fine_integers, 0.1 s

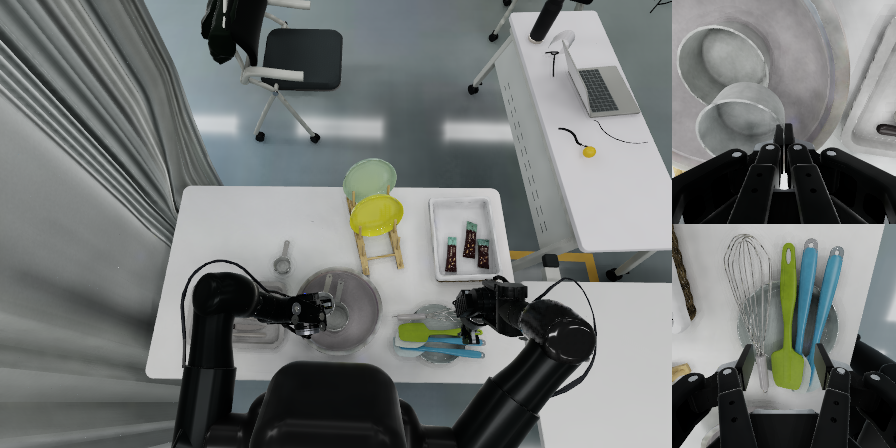R 289 -341 158, 0 0 -100, -100 -4 0, 60. L 332 80 119, 27 -1 -96, -16 99 -5, 4. Camera 75 -9 1268, 41 2 -91, 4 -100 -1
28944,-34092,15769,22658,-21737,-10,5967,33235,7959,11882,-2419,28590,-413,360

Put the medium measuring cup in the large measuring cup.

28968,-34111,15748,22664,-21731,-9,5986,30980,4565,9817,-2495,28649,-504,0
